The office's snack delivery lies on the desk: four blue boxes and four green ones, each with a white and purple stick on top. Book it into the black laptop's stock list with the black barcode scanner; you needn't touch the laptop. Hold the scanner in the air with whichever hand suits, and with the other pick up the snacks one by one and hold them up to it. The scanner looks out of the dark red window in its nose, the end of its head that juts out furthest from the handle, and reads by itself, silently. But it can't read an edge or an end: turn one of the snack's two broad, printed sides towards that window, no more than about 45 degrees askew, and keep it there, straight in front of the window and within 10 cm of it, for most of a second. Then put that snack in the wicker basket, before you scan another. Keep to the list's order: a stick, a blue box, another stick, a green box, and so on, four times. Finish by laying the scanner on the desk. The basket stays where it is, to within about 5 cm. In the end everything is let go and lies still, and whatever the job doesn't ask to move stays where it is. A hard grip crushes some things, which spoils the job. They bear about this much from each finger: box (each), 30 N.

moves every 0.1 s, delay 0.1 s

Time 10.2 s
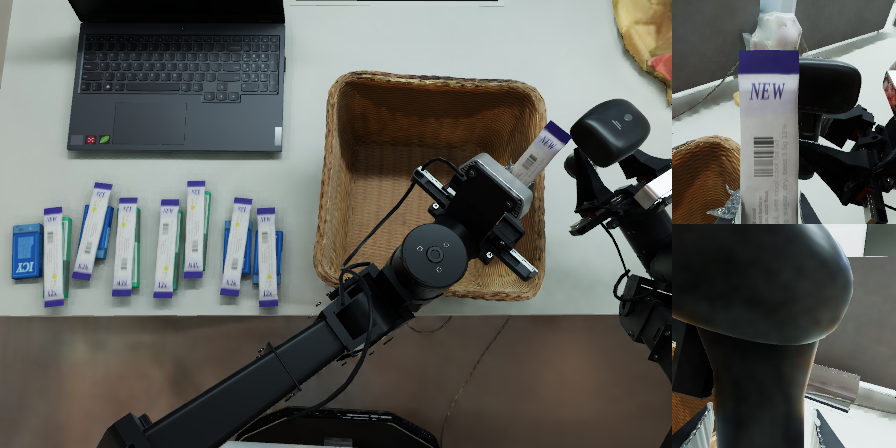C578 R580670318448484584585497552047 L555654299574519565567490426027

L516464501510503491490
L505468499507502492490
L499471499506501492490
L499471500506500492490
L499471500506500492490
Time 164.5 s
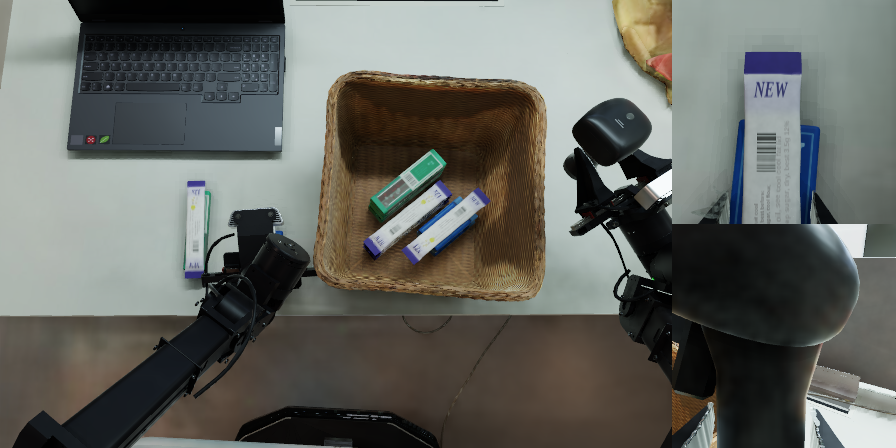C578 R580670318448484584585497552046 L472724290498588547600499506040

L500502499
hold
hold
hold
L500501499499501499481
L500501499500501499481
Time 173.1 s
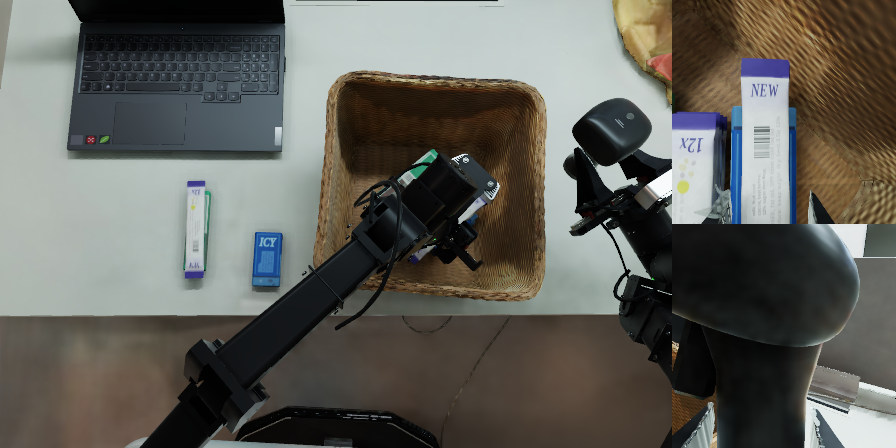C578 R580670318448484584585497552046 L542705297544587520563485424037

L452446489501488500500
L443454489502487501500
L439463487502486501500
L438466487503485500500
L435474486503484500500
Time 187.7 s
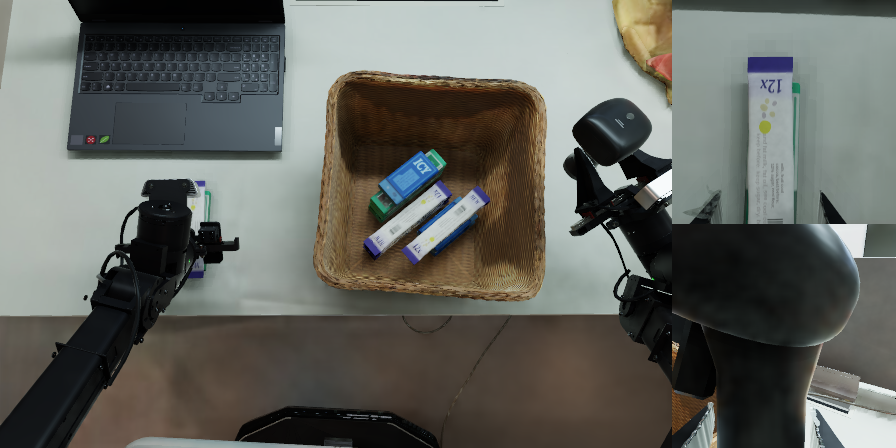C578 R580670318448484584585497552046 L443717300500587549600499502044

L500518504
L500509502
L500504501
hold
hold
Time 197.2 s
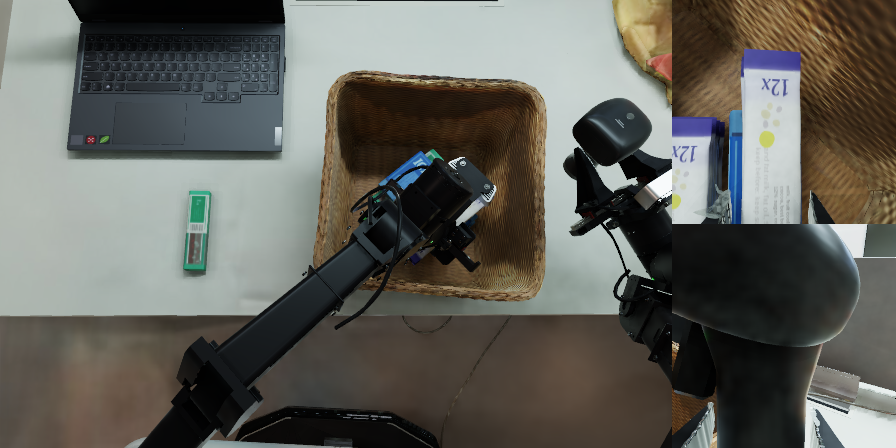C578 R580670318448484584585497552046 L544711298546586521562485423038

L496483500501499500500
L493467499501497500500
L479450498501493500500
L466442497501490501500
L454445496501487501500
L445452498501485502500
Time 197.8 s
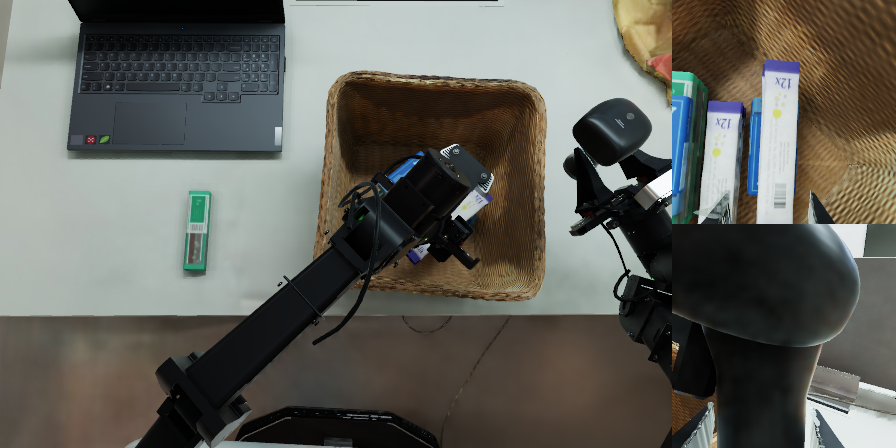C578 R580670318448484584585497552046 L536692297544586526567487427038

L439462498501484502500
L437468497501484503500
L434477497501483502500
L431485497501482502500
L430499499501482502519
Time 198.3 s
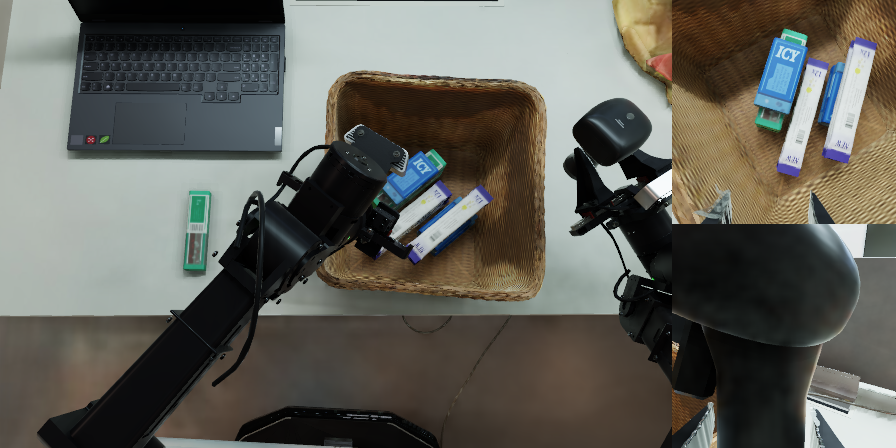C578 R580670318448484584585497552046 L506674297533586538583492445038

L431508500502482501519
L434521500502483501511
L437528501503483501500
L443536501503484501500
L445540502503485501500
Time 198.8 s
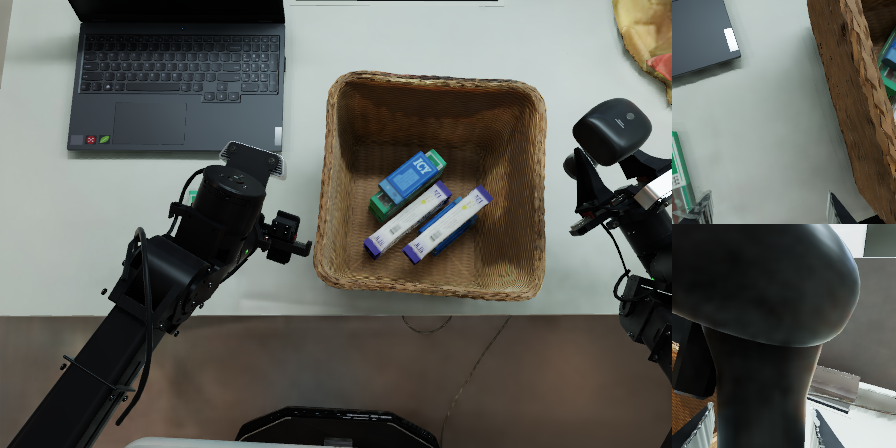C578 R580670318448484584585497552046 L473682296519587546595496470056

L449545502503485501500
L450548502503486501500
L457548502503488501500
L461546504503489501500
L475537504503493501500
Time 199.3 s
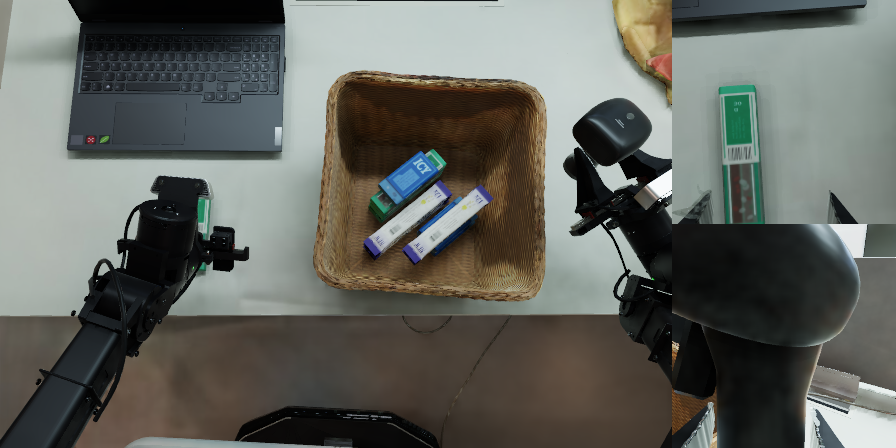C578 R580670318448484584585497552046 L449705296506586550600498491056

L485530504503495500500
L494518504
L498508503
L500502503
L499503501
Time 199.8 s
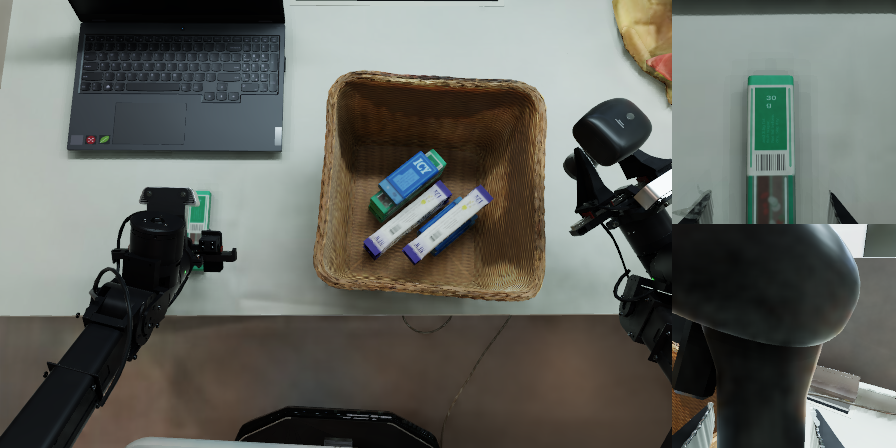C578 R580670318448484584585497552046 L444714297503585553600498496056

L499504500
L499504500
L500503500
hold
hold
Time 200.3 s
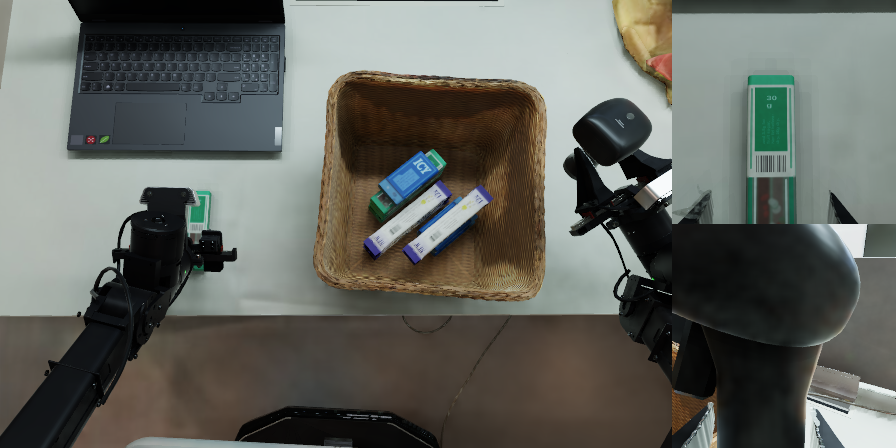C578 R580670318448484584585497552046 L444714297503585553600499497056

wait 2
L500509507500500500491
L499517514500499501491
L499524513500499500494
L500523510
L500519505
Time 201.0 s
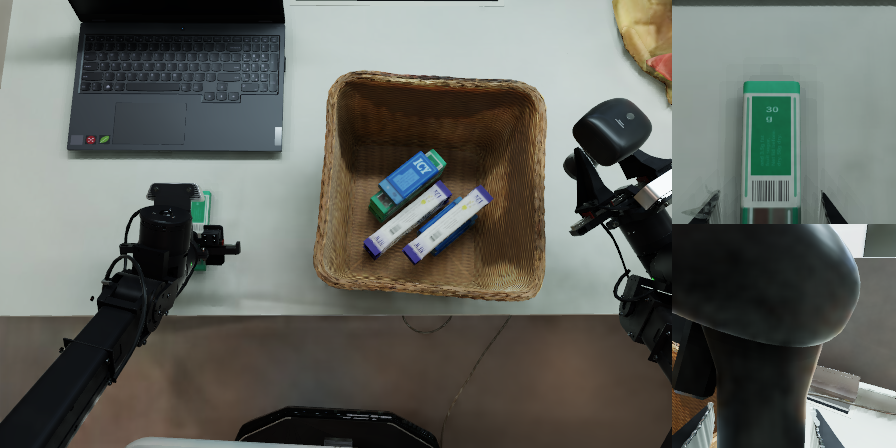C578 R580670318448484584585497552046 L443722300502585552600499498048

L501514502
L501506502501500500478
L501502501501500500478
L501500500500500500487
L500500500500500500493
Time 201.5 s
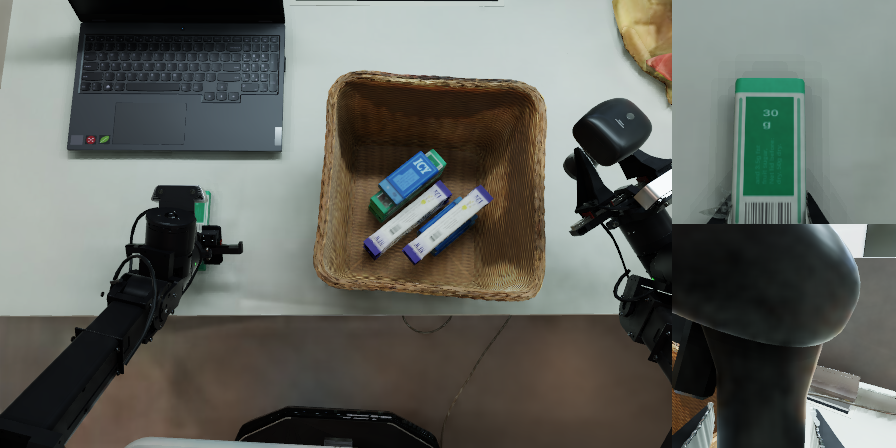C578 R580670318448484584585497552046 L443726301502585553600499498033

L500500500500500500493
L500500499500500500493
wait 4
L501482499501501500490
L502465499501502499490
L510442501505504497490
L519432501507506495490
L533433499509509494490
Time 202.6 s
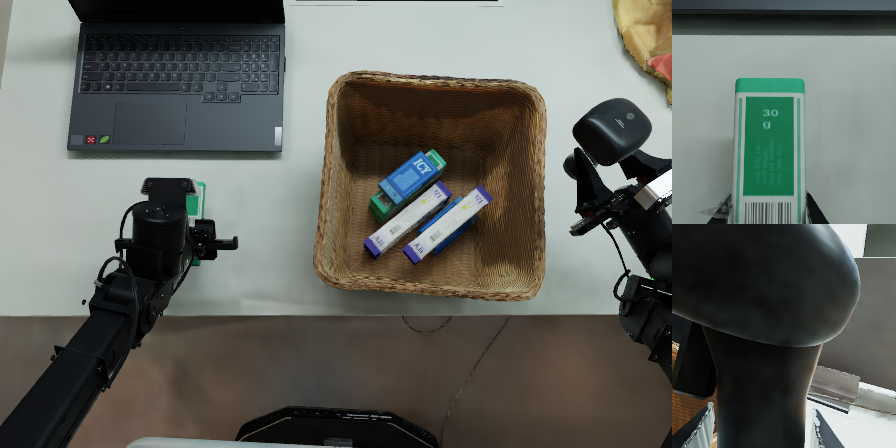C578 R580670318448484584585497552046 L445712302504582557600497497033

L543439499510510493490
L553446499510511492490
L557449500512511492490
L560452500513511491490
L561453502514511491490
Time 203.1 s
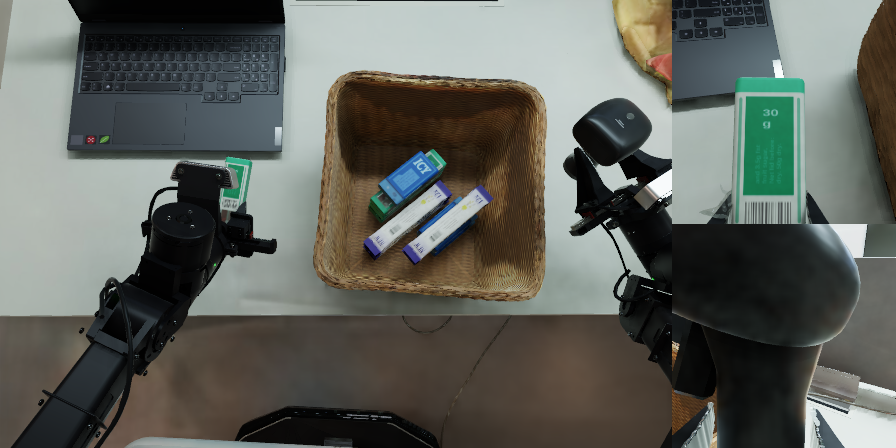C578 R580670318448484584585497552046 L467685301523571567597489479033

L562453504516510491490
L564456504516510491490
L566461503516510491490
L567462504517510490490
L568464504518510489490
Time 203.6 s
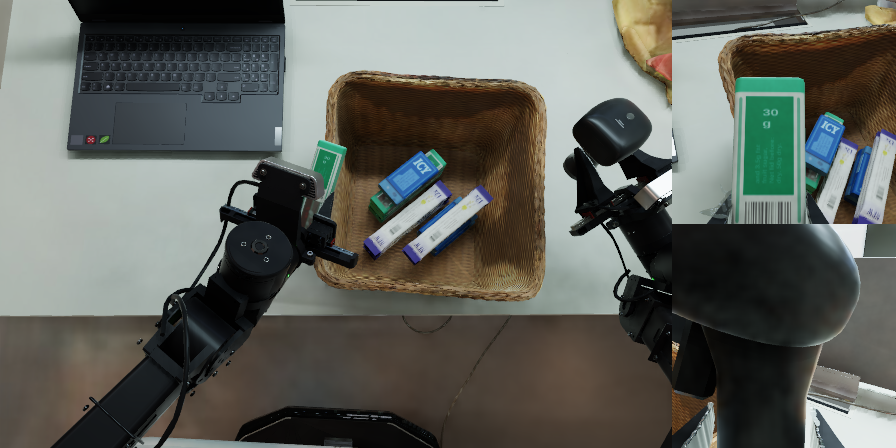C578 R580670318448484584585497552046 L498668300544551574589483458033

L569465503519511489490
L570466502520511490490
L570466502520511490490
L570466502520511490490
L569467501520511489490
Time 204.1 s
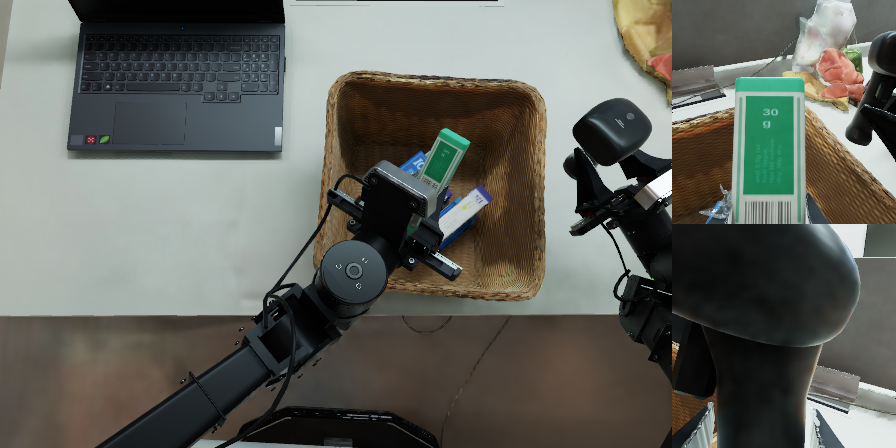C578 R580670318448484584585497552046 L532656299563523574578483439033

L565469499520511490490
L561471498519511491490
L547475498515509492490
L534479497512507494490
L518484497507504496490
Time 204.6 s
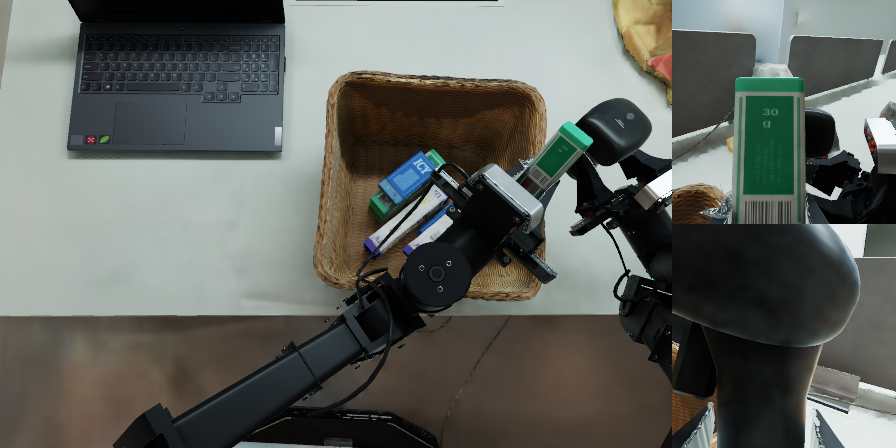C578 R580670318448484584585497552046 L559648298575498567566489426033

L507488498504502498490
L502490498503501498490
L501492498503501499490
L501493498
L501494498
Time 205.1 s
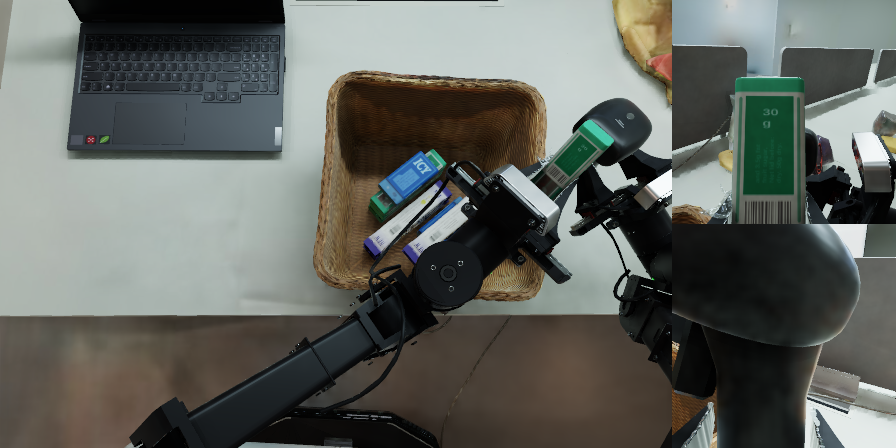C578 R580670318448484584585497552046 L562646298576494565565491424033

L501494498
L501496499
L500497499
hold
hold
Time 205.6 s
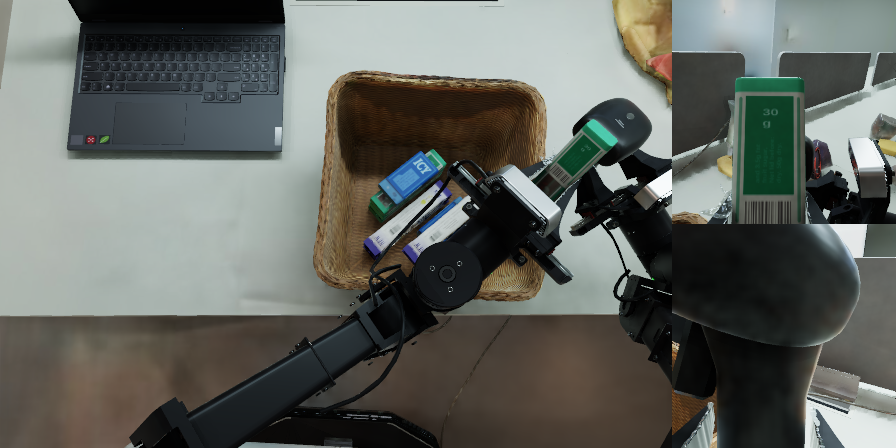C578 R580670318448484584585497552046 L562645298576492564564491424033

hold
L491508504496500505490
L481516508492501511490
L469527512487501519490
L460533518484500523490
L460541519482500526490
L462546518481501527490
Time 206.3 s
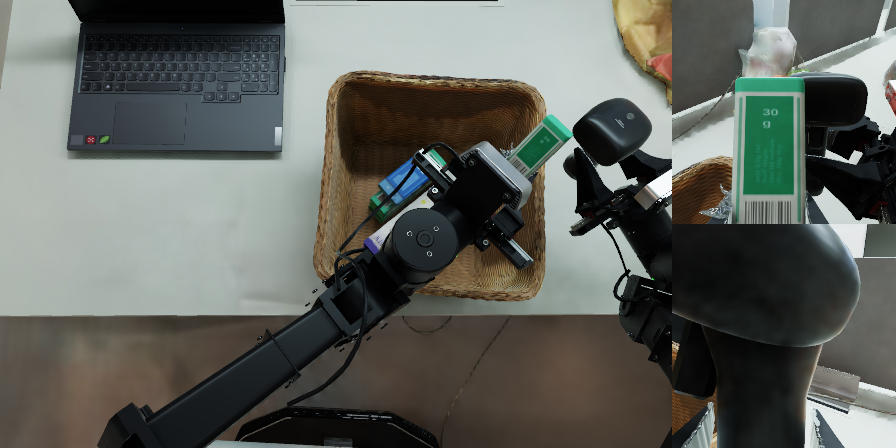C578 R580670318448484584585497552046 L552654303575520563565495424033

L463547517482501527490
L465552516482502528490
L468560515481501528490
L469563512480501528490
L474566508482501525490
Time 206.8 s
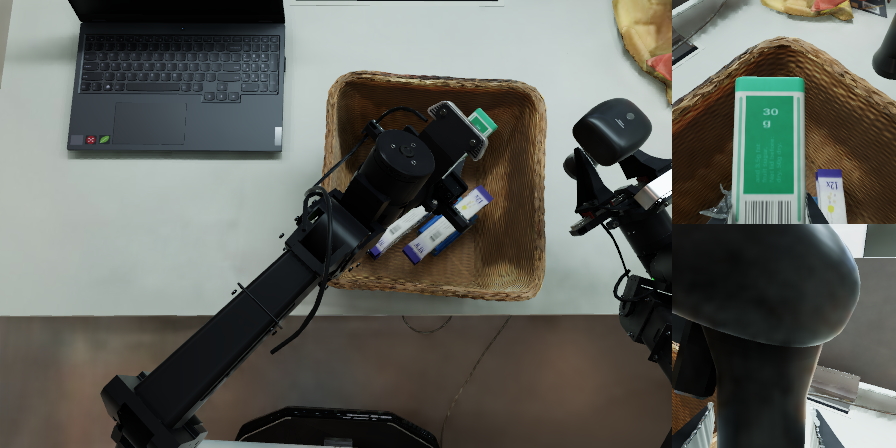C578 R580670318448484584585497552046 L537675314559562552565502424033

L478568504483501523490
L487562500487500517490
L491554498491500513490
L495536499496500507490
L496525500498500504490
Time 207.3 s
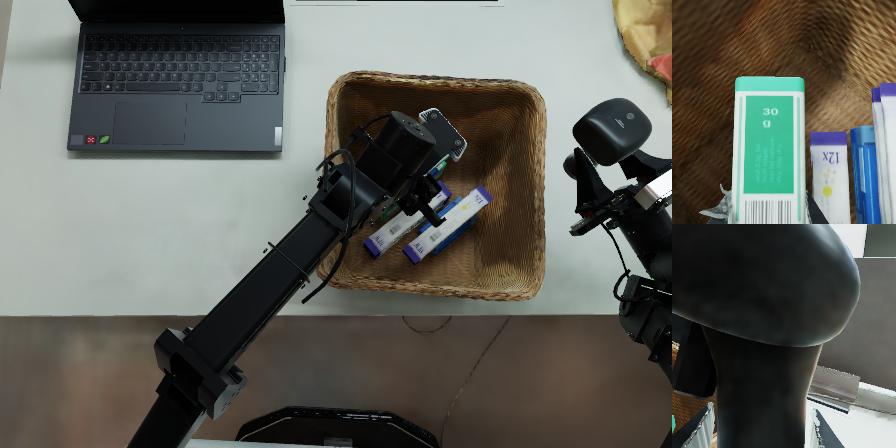C578 R580670318448484584585497552046 L530702316540584537563505422033

L497513501500499502514
L497504501501499501513
L497501501500499501509
L497498500
L496498500
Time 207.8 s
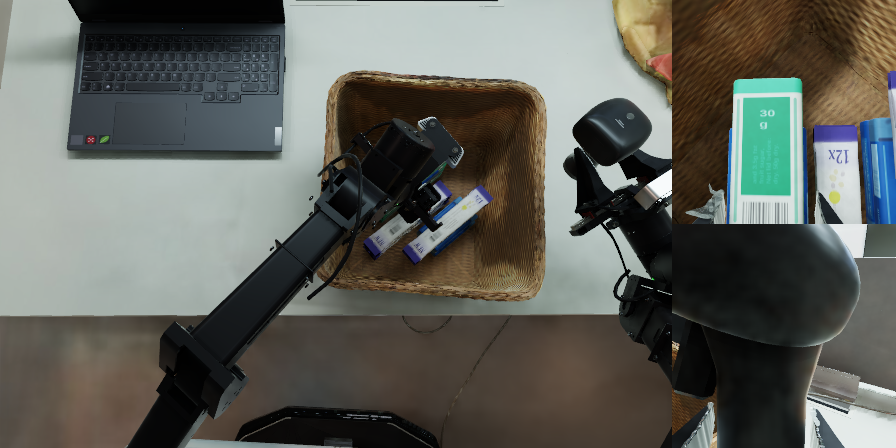C578 R580670318448484584585497552046 L530707316539584537562505422044

L495502498
L496502498
L498500499
L499498500
L499498500
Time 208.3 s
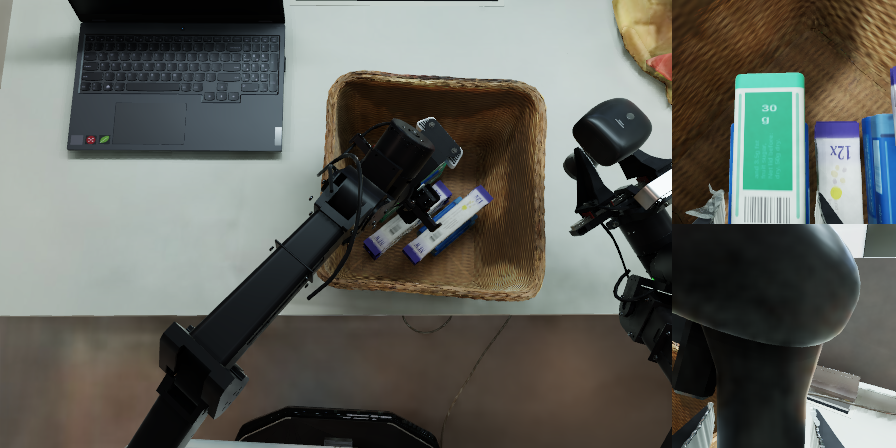C578 R580670318448484584585497552046 L530707316538585536562506422044

L500498500
hold
hold
hold
R504507497492504499490 L500484498501499499500
R509513493484508498490 L500469496
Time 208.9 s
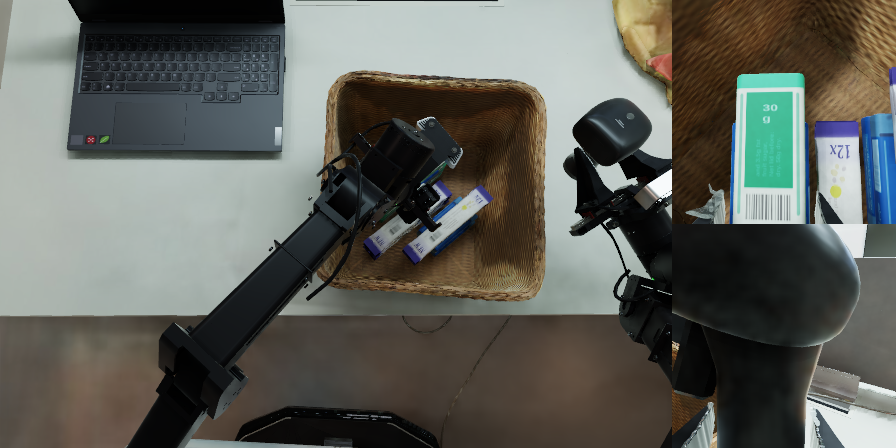C578 R580670318448485584586498552046 L529706316537585536562506422044

R514522489475512496490 L494451485503497497500
R519529487469515494490 L490446473505495496500
R520536485465517494490 L478454464506493493500
R519539483463517494490 L471457463509492488500
R519537483464516494490 L463463464510491486500
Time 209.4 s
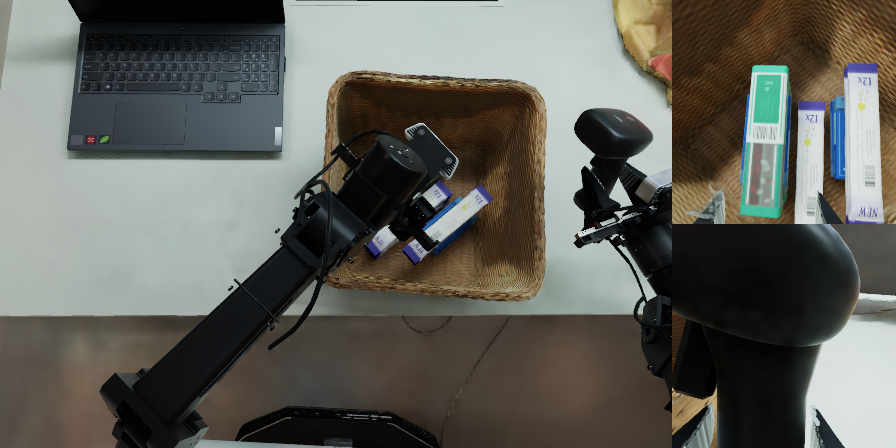C578 R588681312468524591595510531046 L523685304540580544567507426044

R517535482464515494490 L459466467511490485500
R516535481465515495490 L460471470510491486500
R517535480465515495490 L463474472509492487500
R518540481465515496490 L471482479507493490500
R518544481464515496490 L478487484505495492500
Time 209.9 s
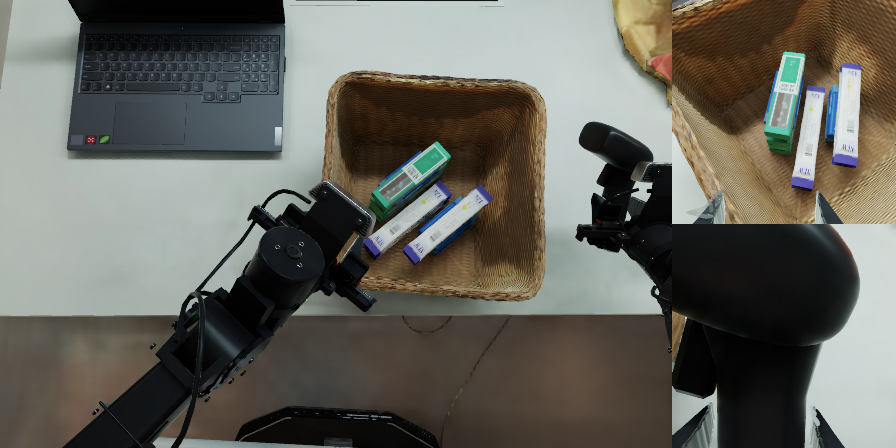C578 R597697304494572570600510499046 L502669288548564560577502436044

R515548484468514497490 L490495494503497495500
R513551486471513497490 L498500500
R507548491480509499490 L502503502
R503543494487506499490 L502503502
R500529497494503500490 L502502502
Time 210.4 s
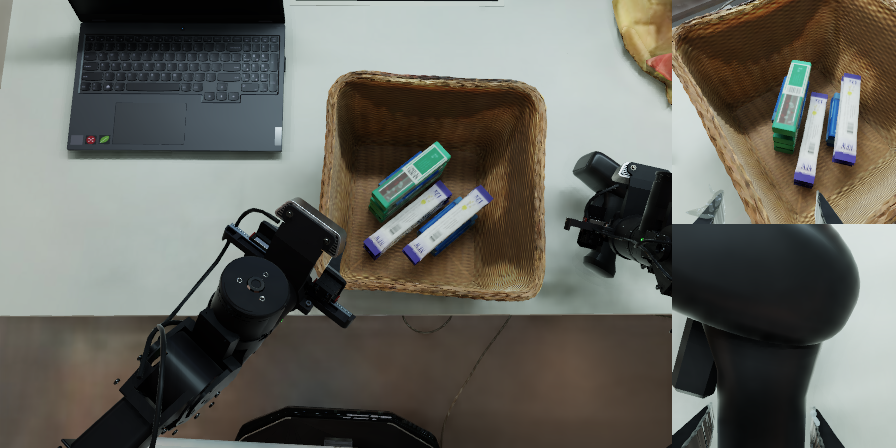C578 R604719297508594533598500478046 L498666285550559564579499439044

R499520499497502500490 L502502502
R499510500 L501503501
R499506499 L501502501
R498503498499500501527
R498503498499500501527
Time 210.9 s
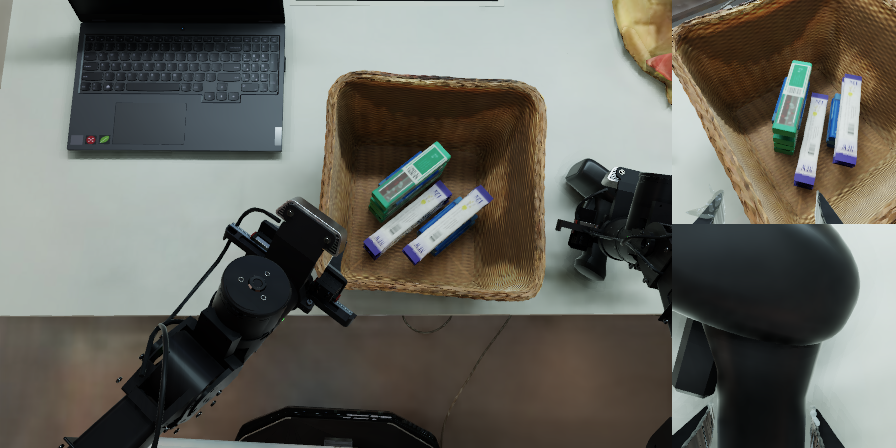C578 R604725297509595530597498476047 L498667286550559564579499439044

R498503498499500501523
R498503496498500501505
R498503496
R498503496
R498503497
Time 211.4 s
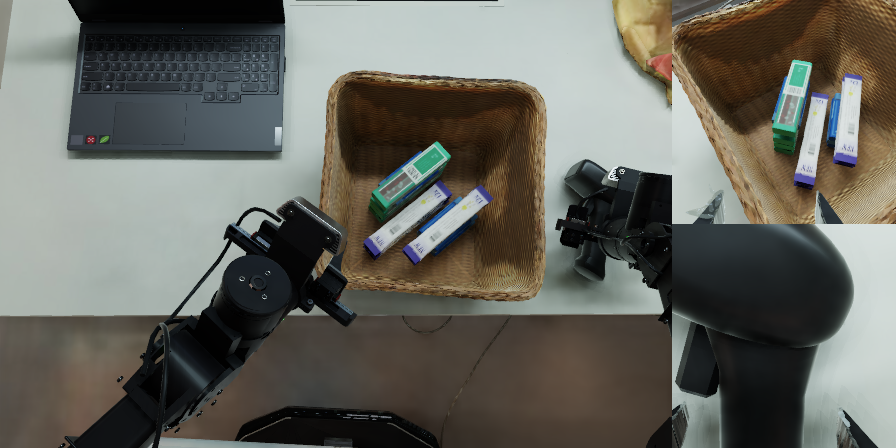C578 R604725297509595530597498476071 L498667286550559564579499439044

R499502498
hold
hold
hold
R500484498
R499467496
